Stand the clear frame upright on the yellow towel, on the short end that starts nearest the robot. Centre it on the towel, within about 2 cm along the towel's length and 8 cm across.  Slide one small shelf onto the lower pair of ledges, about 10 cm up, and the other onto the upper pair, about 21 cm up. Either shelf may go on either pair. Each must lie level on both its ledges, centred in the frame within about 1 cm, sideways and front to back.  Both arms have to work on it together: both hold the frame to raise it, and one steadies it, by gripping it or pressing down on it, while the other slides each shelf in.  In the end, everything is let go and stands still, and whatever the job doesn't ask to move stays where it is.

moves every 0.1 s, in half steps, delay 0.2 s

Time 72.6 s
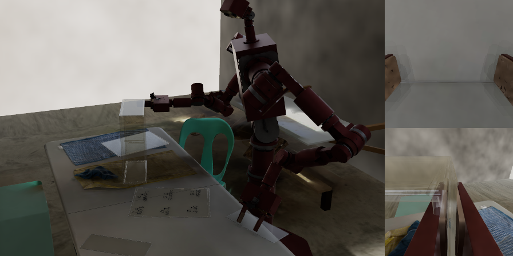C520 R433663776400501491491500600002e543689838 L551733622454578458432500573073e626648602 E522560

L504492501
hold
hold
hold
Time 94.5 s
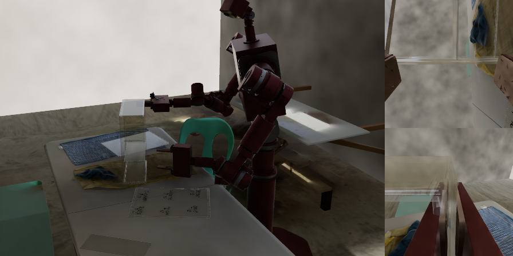C520 R433663776400501491491500600002e543689838 L462707717402501521501600500073e529680635 E522560

L504486484
L502482490
L500476494
L500472494
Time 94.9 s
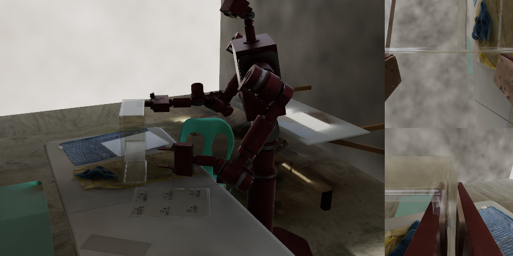C520 R433663776400501491491500600002e543689838 L463704714402502521502600500073e529680631 E522560

L500478494
L499490497
hold
hold
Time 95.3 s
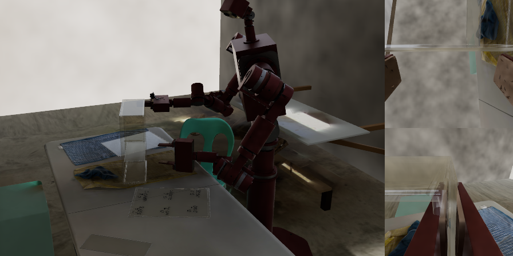C520 R433663776400501491491500600002e543689838 L463699713402501521501600500073e528679629 E522560

hold
L492500493502498501500e499498497
L472498474510490497500e494496498
L443494447517480494500e491494496
L420490421526468493500e486492497
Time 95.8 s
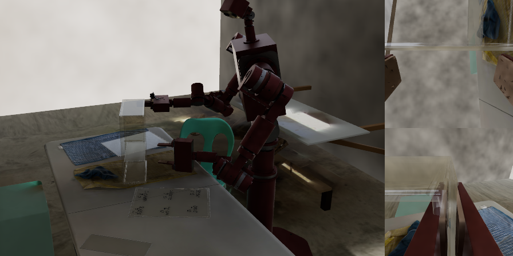C520 R433663776400501491491500600002e543689838 L461699711402501518502600503073e527679629 E522560

L406490396535458493500e482488497
L400488372544452492500e478486496
L401488353552446495500e477484493
L411492335559438498500e476484495
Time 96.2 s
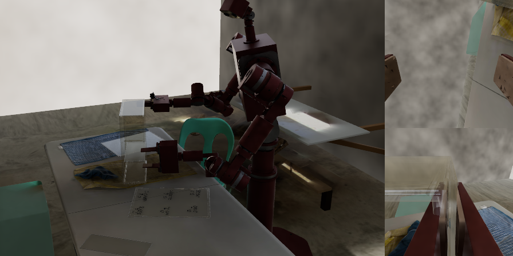C520 R433663776400501491491500600002e543689838 L441697689401507490503595530073e524676628 E522560

L428498329563434499500e477484493
L447504326568430503500e475482492
L468512332569428506500e476482490
L489520345568426508500e478482491
